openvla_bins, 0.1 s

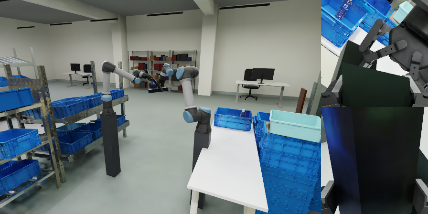R -17 -263 2205, -33 84 42, 64 -13 76, 63. L -99 -363 2255, 87 41 -28, -15 -32 -94, 45. Camera 863, 0 -96 -29

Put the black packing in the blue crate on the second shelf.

129 124 126 128 128 128 255 128 128 128 128 128 128 16
